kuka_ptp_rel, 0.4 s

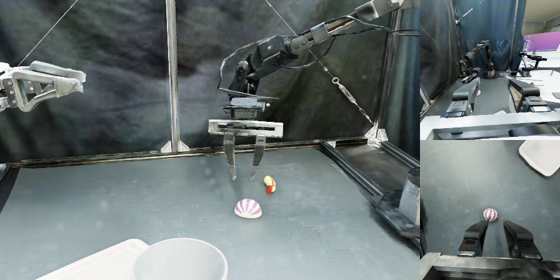R joints -34 14 15 28 72 -117, 126 -112 83, -45 13 -88, 31 95 -2, 26. L joints 1 -57 69 2 -19 -5, 7 173 317, -1 -99 11, -100 1 5, 62. Camera -592 82 454, 92 -16 -37, -17 -99 0

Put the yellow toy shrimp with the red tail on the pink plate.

R: PTP_REL {A1 -9.78, A2 0.43, A3 -2.60, A4 -5.55, A5 6.56, A6 -12.66}
R: GRIP(46.1)
